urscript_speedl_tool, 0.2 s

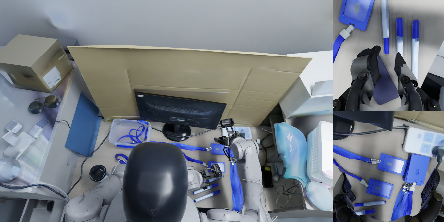R 344 1126 439, -11 81 57, 98 -1 19, 121. L 237 1239 218, 49 86 13, 28 -1 -96, 22. Camera 1338, 1 88 47, 100 -1 0

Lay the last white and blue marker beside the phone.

speedl(in_tool([0.000, 0.000, 0.000, 0.00, 0.00, 0.00]), a=5) # right
rq_move(0) # right
speedl(in_tool([0.012, -0.002, -0.050, 0.00, 0.00, 0.00]), a=5) # left
rq_move(212) # left
